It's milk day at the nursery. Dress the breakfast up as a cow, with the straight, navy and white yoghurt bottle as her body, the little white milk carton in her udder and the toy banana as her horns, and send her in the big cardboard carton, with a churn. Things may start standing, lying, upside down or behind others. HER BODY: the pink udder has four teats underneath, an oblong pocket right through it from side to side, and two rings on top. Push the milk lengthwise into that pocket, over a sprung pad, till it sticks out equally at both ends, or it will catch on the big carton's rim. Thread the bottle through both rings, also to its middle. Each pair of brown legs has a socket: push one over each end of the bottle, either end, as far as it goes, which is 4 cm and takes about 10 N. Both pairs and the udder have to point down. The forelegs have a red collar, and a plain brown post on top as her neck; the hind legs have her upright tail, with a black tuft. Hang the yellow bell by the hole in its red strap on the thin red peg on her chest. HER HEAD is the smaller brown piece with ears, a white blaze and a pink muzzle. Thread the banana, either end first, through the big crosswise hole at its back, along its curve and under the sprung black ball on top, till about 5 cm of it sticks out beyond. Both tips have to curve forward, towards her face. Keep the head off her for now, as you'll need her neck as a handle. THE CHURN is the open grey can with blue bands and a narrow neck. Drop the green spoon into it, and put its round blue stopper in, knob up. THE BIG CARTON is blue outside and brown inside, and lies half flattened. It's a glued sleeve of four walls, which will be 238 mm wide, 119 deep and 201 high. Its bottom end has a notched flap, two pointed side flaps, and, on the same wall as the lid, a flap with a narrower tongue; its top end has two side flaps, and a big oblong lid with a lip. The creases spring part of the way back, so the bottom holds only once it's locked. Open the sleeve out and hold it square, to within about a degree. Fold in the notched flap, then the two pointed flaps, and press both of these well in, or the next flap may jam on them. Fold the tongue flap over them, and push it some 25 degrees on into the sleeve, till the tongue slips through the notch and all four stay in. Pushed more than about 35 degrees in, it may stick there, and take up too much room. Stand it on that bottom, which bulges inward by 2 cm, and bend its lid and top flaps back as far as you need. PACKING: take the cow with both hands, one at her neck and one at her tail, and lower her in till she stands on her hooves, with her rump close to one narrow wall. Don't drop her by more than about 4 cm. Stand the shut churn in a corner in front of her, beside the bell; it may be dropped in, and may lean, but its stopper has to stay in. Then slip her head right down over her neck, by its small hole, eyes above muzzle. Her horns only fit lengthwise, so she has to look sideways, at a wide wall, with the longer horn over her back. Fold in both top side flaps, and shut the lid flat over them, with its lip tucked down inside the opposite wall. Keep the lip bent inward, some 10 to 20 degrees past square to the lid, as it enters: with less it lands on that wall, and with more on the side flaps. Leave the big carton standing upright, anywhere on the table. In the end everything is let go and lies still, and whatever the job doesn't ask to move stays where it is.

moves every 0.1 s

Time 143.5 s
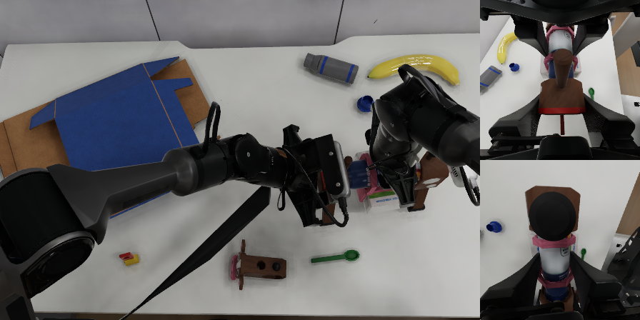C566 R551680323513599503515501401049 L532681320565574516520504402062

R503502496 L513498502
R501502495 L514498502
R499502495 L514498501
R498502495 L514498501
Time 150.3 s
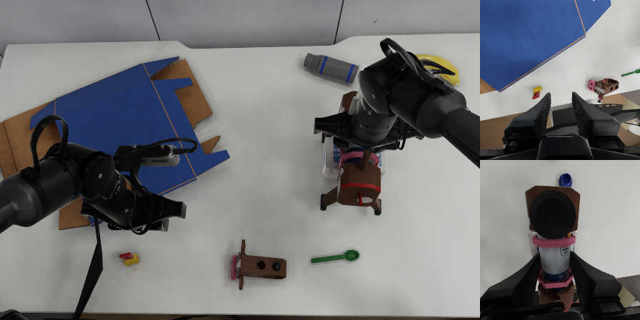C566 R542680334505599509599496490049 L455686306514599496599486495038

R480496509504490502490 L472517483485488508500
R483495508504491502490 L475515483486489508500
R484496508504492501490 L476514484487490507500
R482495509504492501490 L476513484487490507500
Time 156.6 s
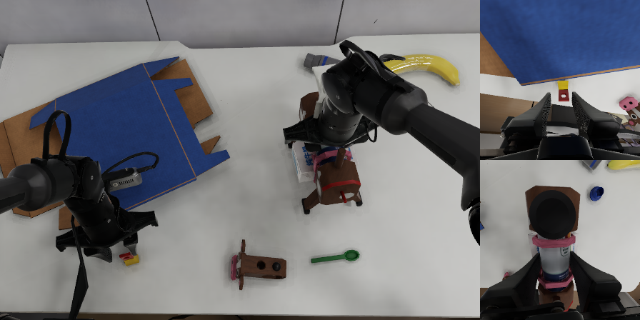C566 R529682336502600510599497515049 L437704297503596472596505527038

R498494507504501502490 L502510491
R498494507504501502490 L502511491
R498493507504501502490 L502508492497501500495
R498493507504500502490 L501505493497501500495
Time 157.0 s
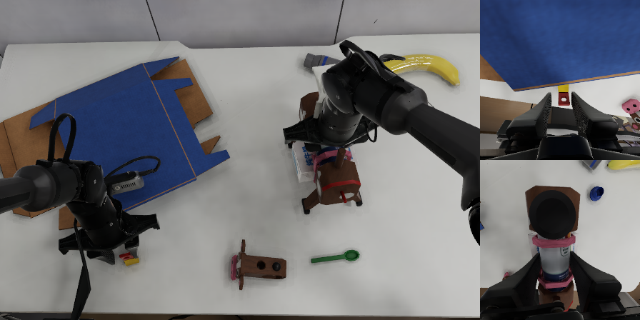C566 R529682336502600510599497515049 L437706297503596472596505527035

R498493507504500502490 L501503493497500500490
R498493507504501502490 L501503493497500501490
R498494507504501502490 L501503493497500501490
R498493507504501502490 L501503493498500501490
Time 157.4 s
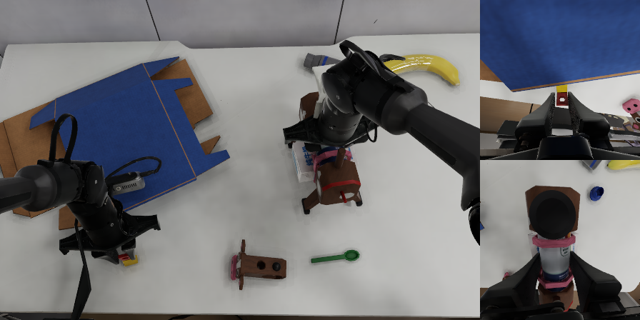C566 R529682336502600510599497515049 L437706296503596472596505527021

R498493507504501502490 L500502494498500500490
R498494507504500502490 L500502494498500500490
R498494507504500502490 L500502493497500500495
R498493507504501502490 L500502494498500501495
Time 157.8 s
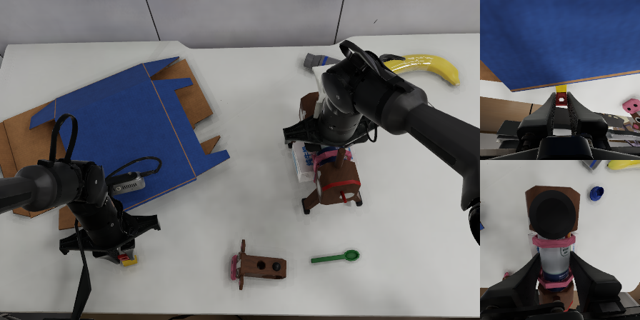C566 R529682336502600510599497515049 L437706296503596472596505527020

R498493507504501502490 L500502494498500501495
R498494507504501502490 L500502494498500500505
R498494507504500502490 L500502494
R498493507504500502490 L500502494
R498493507504501502490 L500502494
R498494507504501502490 L500502494
R498493507504501502490 L500502494
R498493507504501502490 L500502494
R498494507504500502490 L500502495
R498493507504500502490 L500501497
R498493507504501502490 L500501497
R498494507504501502490 L500501497
R498493507504501502490 L500501497
R498493507504501502490 L500501497
R498493507504500502490 L500501497
R498494507504500502490 L500501497
R498494507504501502490 L500501497
R498493507504501502490 L500501497
R498493507504501502490 L500501497
R498494507504501502490 L500490497
R498493507504500502490 L501478497499499501500
R498493507504500502490 L508470499497493501500
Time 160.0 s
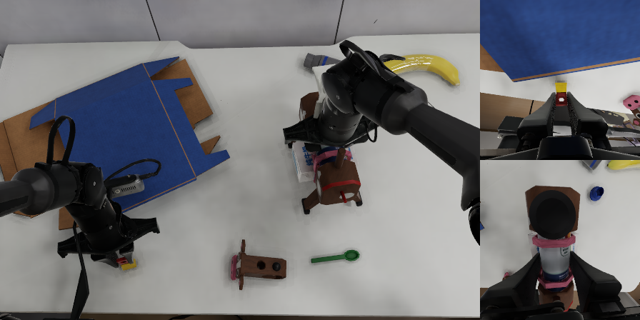C566 R529682336502600510599497515049 L438704294503595470596505527020

R498494507504501502490 L516466504497487501500
R498494507504501502490 L523467509496482502500
R498493507504501502490 L528467511496478502500
R498493507504501502490 L530468510496476502500
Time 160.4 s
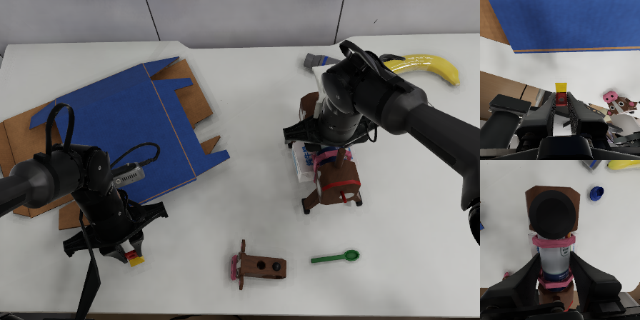C566 R529682336502600510599497515049 L443696295506594466591509541020

R498494507504500502490 L530467510496475501500
R498494507504500502490 L531467510495475501500
R498493507504501502490 L531467510495476501500
R498493507504501502490 L533465510495476501500
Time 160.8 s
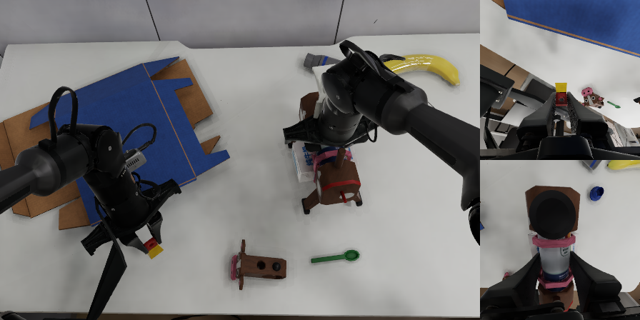C566 R529682336502600510599497515049 L452688297514592464576513564020

R498493507504501502490 L535464510495476501500
R498493507504500502490 L532469510499489499500
R498494507504500502490 L527476509504503497500
R498494506503500501490 L519485508507514495500
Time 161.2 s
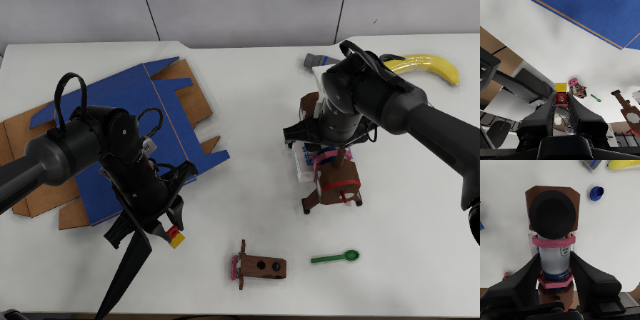C566 R529682336502600510599497515049 L463680300520592466567513573020

R498494506503501502490 L513490507507519495500
R498494506503501502490 L509493507508522495500
R498494506504501502490 L508494508509523495500
R498494506503501501490 L508495509510524495500
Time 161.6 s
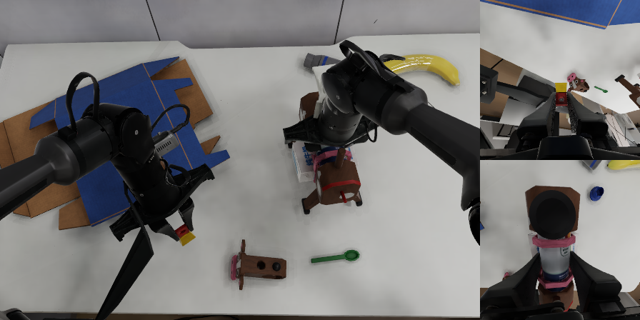C566 R529682336502600510599497515049 L467679300519592467580505559020

R498494506503500501490 L508495510510524496500
R498494506503500502490 L509495511511524496500
R498494506503500502490 L509495512511524495500
R498494506503500501490 L509495512511524495500
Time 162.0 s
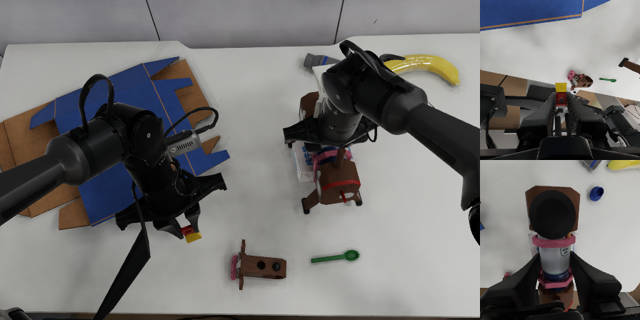C566 R529682336502599510599497515049 L470679301515594469593497536020

R498494506503500501490 L510494512511523495500
R498494506503501502490 L510494512511523495500
R498494506503501502490 L510494513512523495500
R498494506503500501490 L510494512512524495500
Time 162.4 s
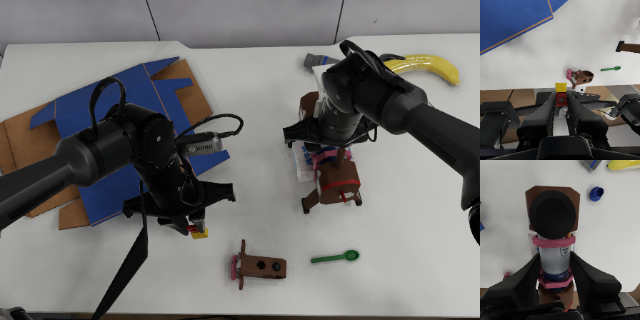C566 R529682336502599510599497515049 L474679302513596474599489508020

R498494506503500501490 L511494512512524495500
R498494506503500501490 L512494512511524496500
R498494506503501501490 L512493512511523496500
R499495506503501501490 L512493512511523496500
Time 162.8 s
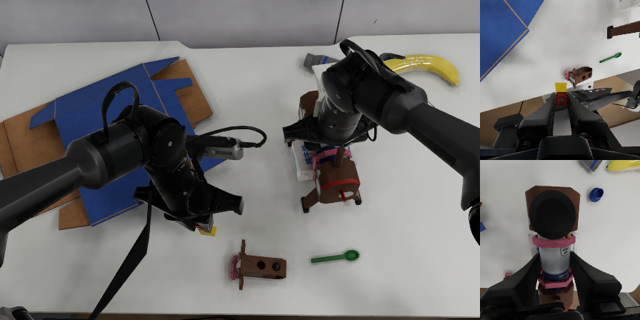C566 R529681337501599510599497515049 L478678303511597478597484481020

R499495505503500501490 L512493511512523495500
R499496504 L512493511512524495500
R499496504 L513492511511524496500
R499496504 L513492511511524496500
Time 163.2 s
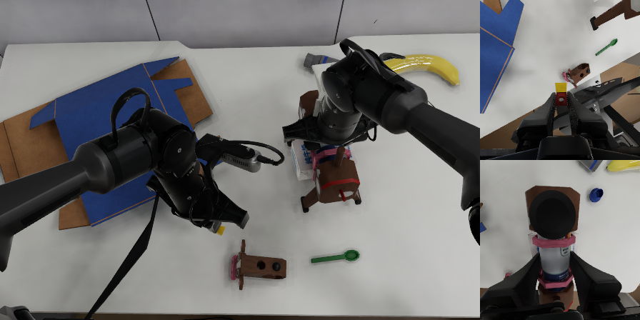C566 R529681337501599510599497515049 L481678303511598483589483459020

R499496504 L513492511511523496500
R499496504 L513492511512523496500
R499496504 L514491511512523496500
R500497503 L515491510512524496500
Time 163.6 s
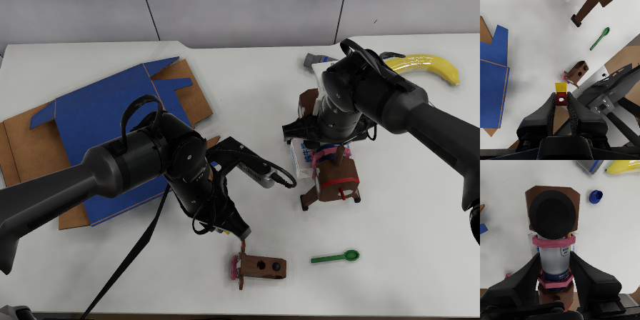C566 R529681337501599512599497515049 L485678303511599488573484433020

R500498502 L515491510511524496500
L515491510511524496500
L515491510511524496500
L515490509512523496500
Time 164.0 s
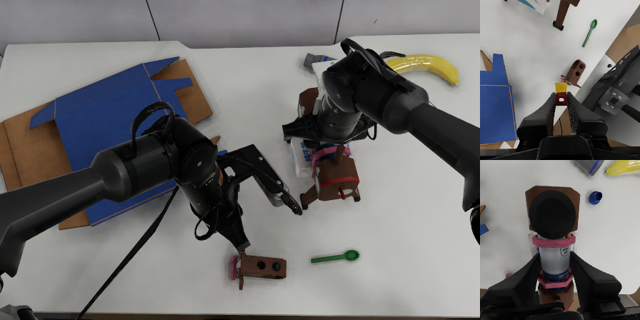C566 R529681337501599512599498515049 L488677303512599492555487418020

L515490509512523496500
L515490509512523496500
L516489509512524496500
L516489509512524496500
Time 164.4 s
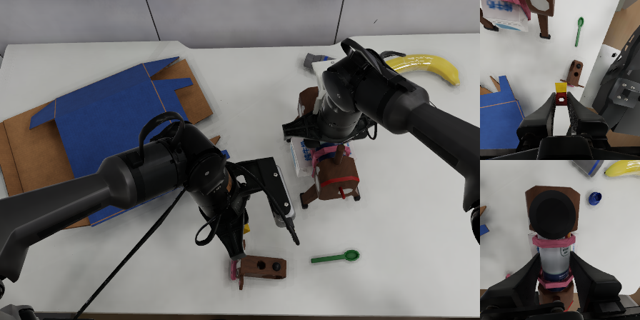C566 R529680338500599513599498515049 L492677302514599498528494404020

L517489508511523496500
L517489508511523497500
L517489508512523497500
L517489507512523497500
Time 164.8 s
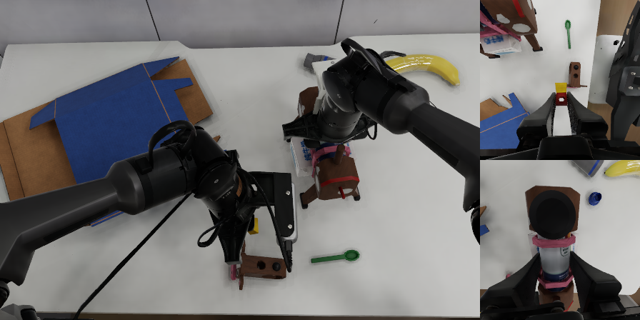C566 R529680338500599513599498515049 L496676301517599502503501400020

L517489507512523496500
L517488507512523496500
L517488507512523496500
L518488506512523497500
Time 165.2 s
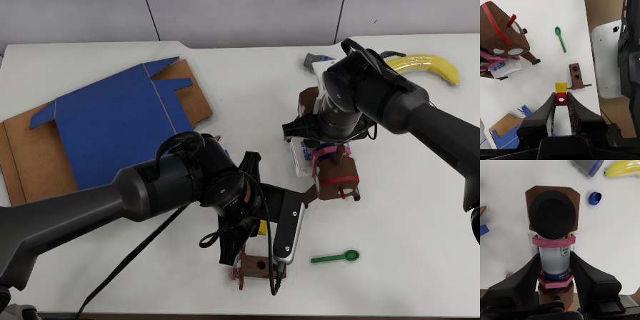C566 R529680338500599513599498515049 L500676300520598506477510403020

L518488506512523497500
L518487506512523497500
L518487506512523496500
L518487505512523496500
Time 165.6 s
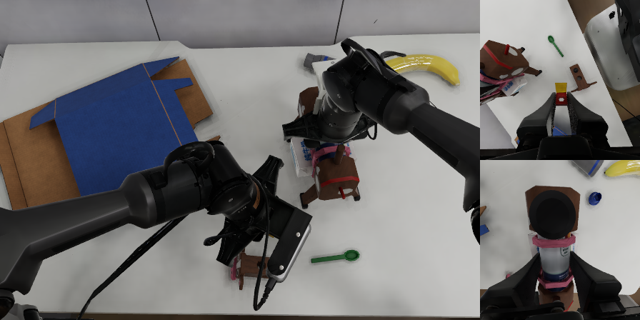C566 R529680338500599513599498515049 L503675298524597508454519413020

L518487505513523497500
L518487504513523497500
L518486504513523497500
L519486504512523497500
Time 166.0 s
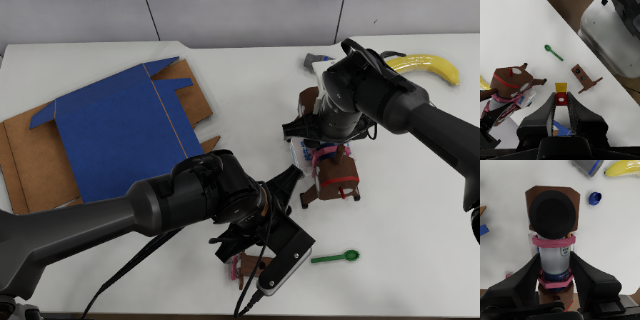C566 R529680338500599513599498515049 L507674297527596511433527430020

L519486504512523497500
L519486504513523497500
L519486503513523497500
L519486502513522497500
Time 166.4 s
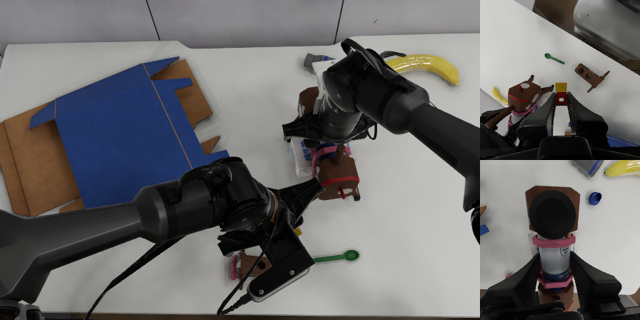C566 R529680338500599513599498515049 L510674295532594512418534453020

L519485502513522497500
L521486502513522497500
L524486503513522497500
L534491507510516497500
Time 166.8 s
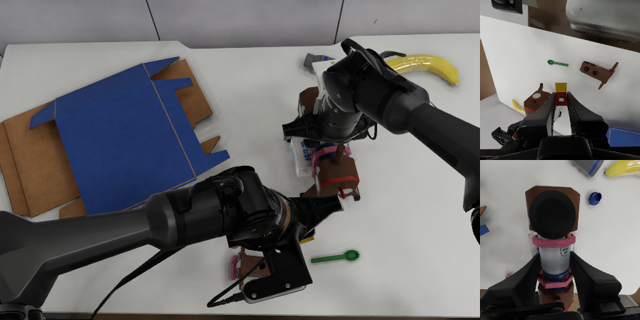C566 R529680338500599513599498515049 L515673294535593513410538478020

L540495511507509497500
L542498513504504498500
L529495511503502498500
L522495511502500499500
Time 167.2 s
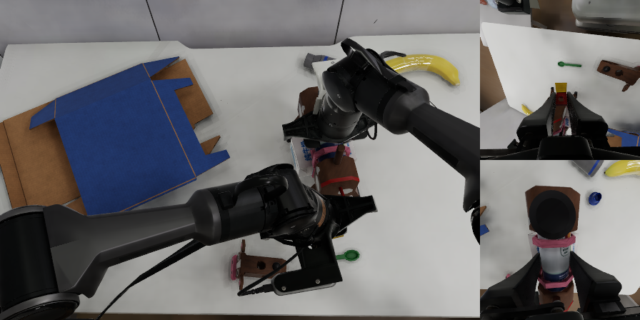C566 R529680338500599513599498515049 L526676296537592514409539484020

L518496511501498499500
L519496511
L513494509
L508493510
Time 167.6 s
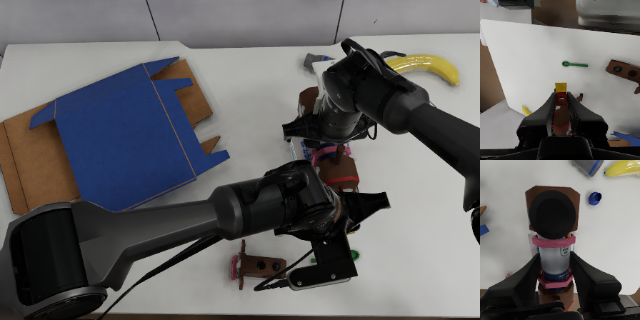C566 R529680338500599513599498515049 L530678298537592514409539483020

L505493512501498499500
L504493511
L502493512
L501493513
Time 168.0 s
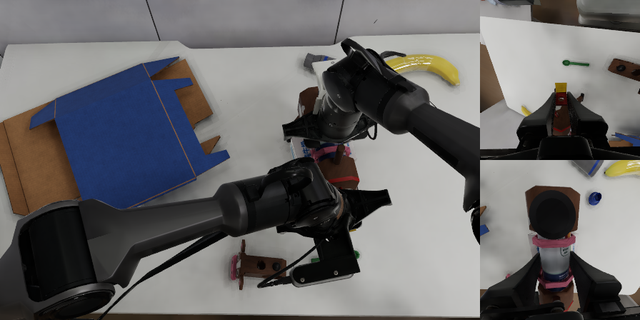C566 R529680338500599513599498515049 L531679299536592514409538483020

L501492512
L501491513
L501491513
L502491512
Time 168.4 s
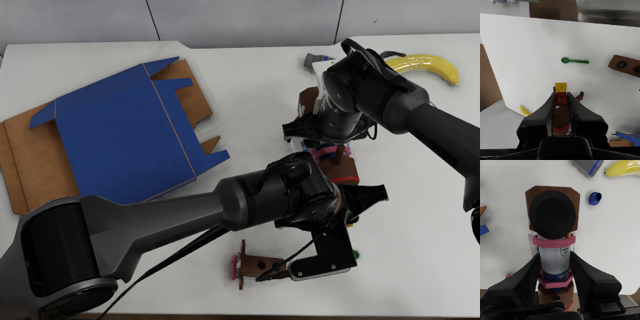C566 R529680338500599513599498515049 L530680302536592514409538483020

L503490510
L504489508
L504489507501498498500
L503489507501498498500
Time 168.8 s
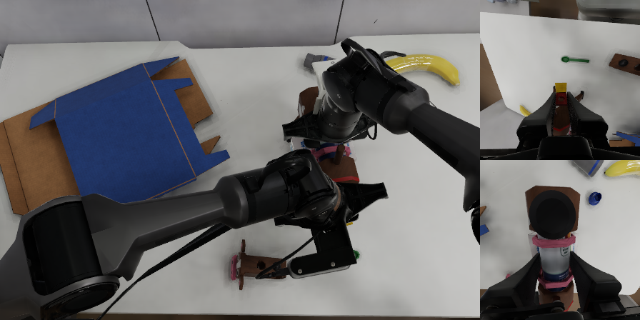C566 R529680338500599513599498515049 L531680302536592514409538483020

L503489507
L502489507
L502489506
L502489506
L502489506
L502489506
L502489506
L502489506
L501491506
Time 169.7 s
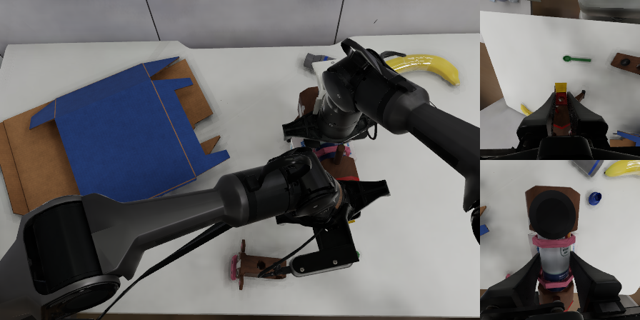C566 R529680338500599513599498515049 L531679303536592514409539482020

L500494504
L500496503
L500496502
L500496501
L500497501
L500497501
L500497501
L500497501
L500497501
L500497501
L500497501
L500497501
L500498501
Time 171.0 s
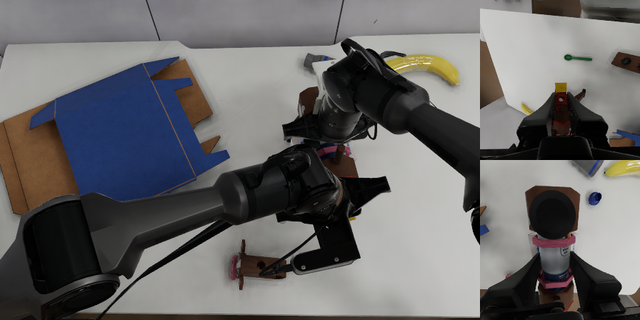C566 R529680338500599513599498515049 L532678304537592514410539481020

hold
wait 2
L500498503500501500500
L501497504499502500500
L501497506498503500500
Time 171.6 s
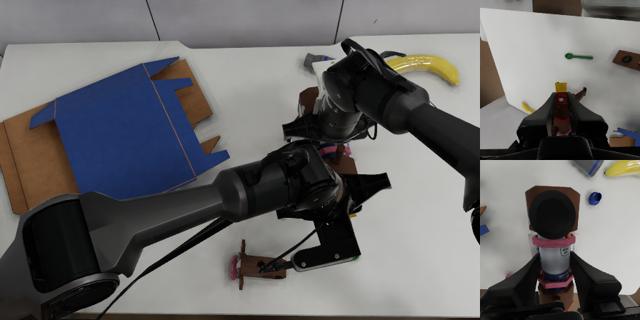C566 R529680338500599513599498515049 L532677304537592515410539482020

L501498505497503500500
L501501503496503500500
L502503502495503501500
L502504500496503501500
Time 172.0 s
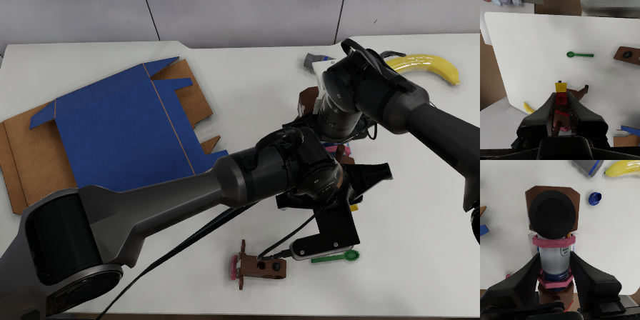C566 R529680338500599513599498515049 L532675307538592511410540483020

L501505499497502501500
L500506499
L500506499
L500506499
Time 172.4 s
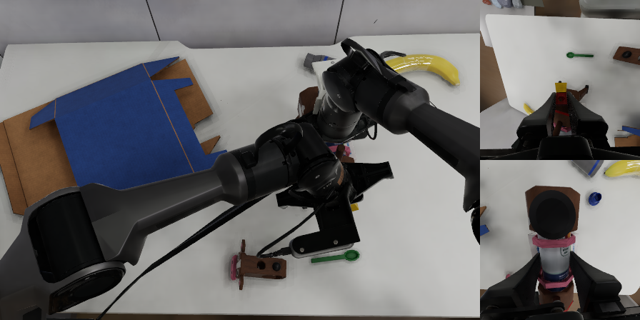C566 R529680338500599513599498515049 L532675307538592510410539483020

L501506499
L501506498
L500505498
L500504499
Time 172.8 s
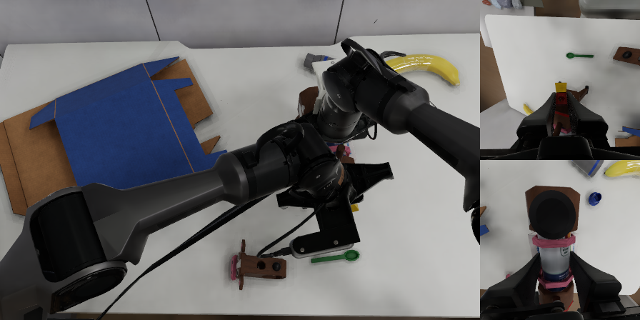C566 R529680338500599513599498515049 L532675307538592509409539484020

L500504499
L500503499
L500504499
L500504499
L500504499
L500504499
L500503499
L500503499
L500502499
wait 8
L500501500
hold
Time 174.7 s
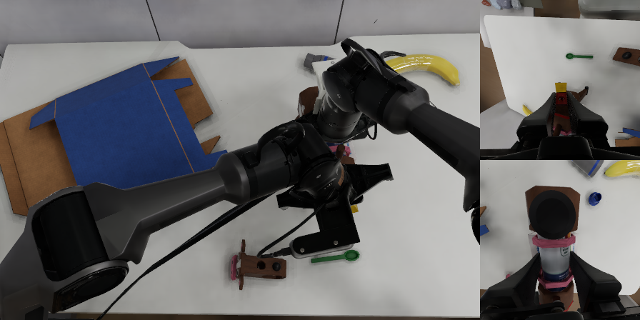C566 R529680338500599513599498515049 L532676306538592508409539483020

L500502500
L500502500
L500503500
L501503501
L501503501
L501503502
L501502502
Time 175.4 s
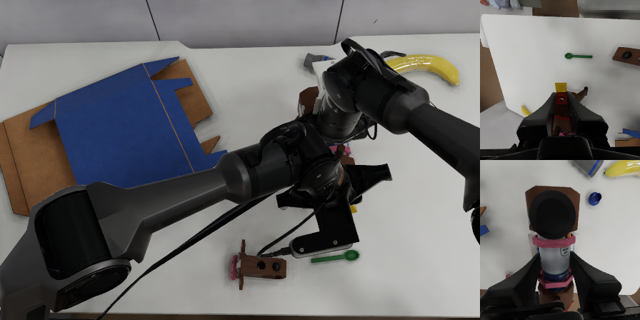C566 R529680338500599513599498515049 L532677307537593508409538483020

L502502503
L502501502
L502500501
L502500501
L502500501
L502500501
L502500501
L502500501
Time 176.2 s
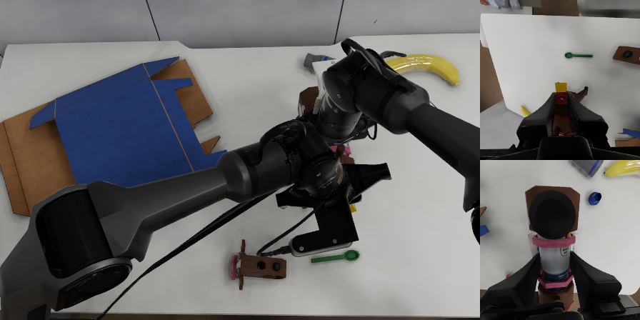C566 R529680338500599513599498515049 L532678307537593508409538483020

L502500501
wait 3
L502500501
L502500502
L501500503
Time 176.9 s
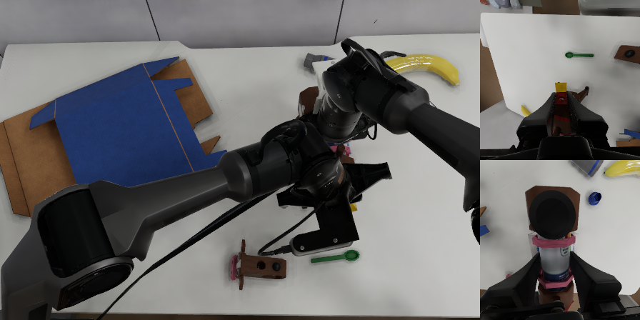C566 R529680338500599513599498515049 L532678308537592508409538483020

L501500504
L501500505
L501501505
L500501505
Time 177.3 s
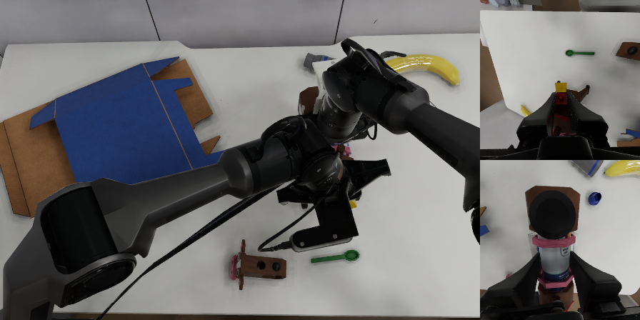C566 R529680338500599513599498515049 L532679309537592508409538483020

L500501505
L500500503
hold
hold
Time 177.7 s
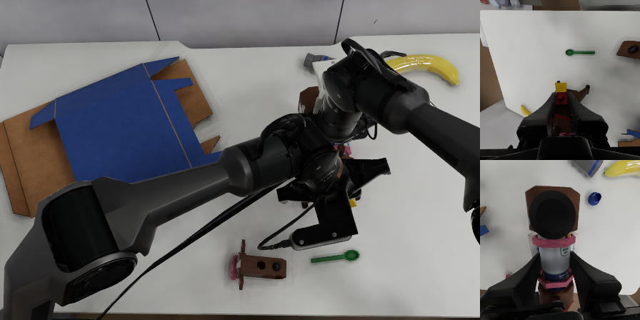C566 R529680338501599513599497515049 L532679310538592508409538483020

hold
L500500501501500500514
L500500501501500500514
L496489500501500500509
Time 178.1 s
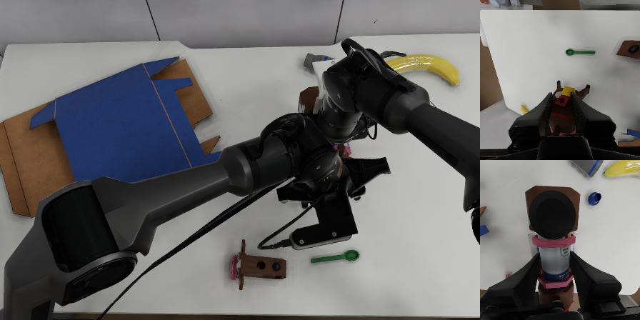C566 R529680338501599513599497515049 L532679310538592508409539483032

L491478499
L483478493504503499500
L476481487507505499500
L469492478511509498521
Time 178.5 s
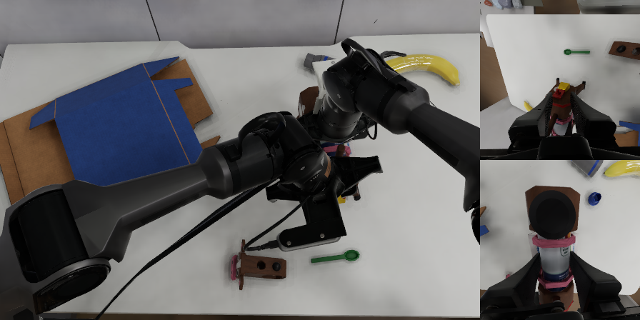C566 R529680338501599513599497515049 L527673308540591511410541487038

L468500474514512497521
L479501480511510497511
R506500496500495500490 L479500481511509496500
R512500493500489500490 L475500478512508496500
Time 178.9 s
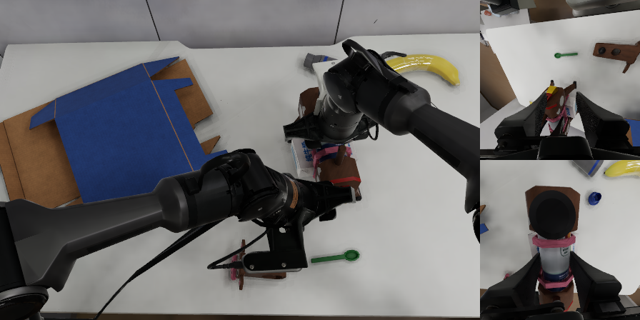C566 R530680337501599513598497518049 L518674301544588517411545501053

R514501492500486500490 L473501477512509496500
R518501493501483500490 L475502481506500495500
R520501492501480501490 L478502486500492493500
R522501491501478501490 L484501492494485492500
